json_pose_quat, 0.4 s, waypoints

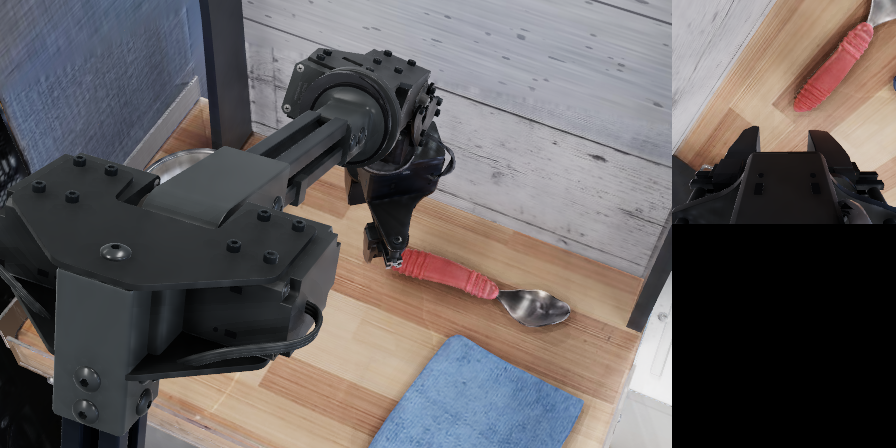R 394 54 51, 11 12 -99, -76 -63 -16, 36. Camera 0 -115 626, 53 26 -81, 44 -90 0
{"arm": {"position": [0.394, 0.054, 0.051], "rotation": [0.077, -0.902, 0.424, -0.026], "gripper": 0.036}}

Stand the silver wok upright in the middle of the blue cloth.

{"arm": {"position": [0.383, 0.108, 0.069], "rotation": [0.192, -0.979, 0.062, -0.005]}}
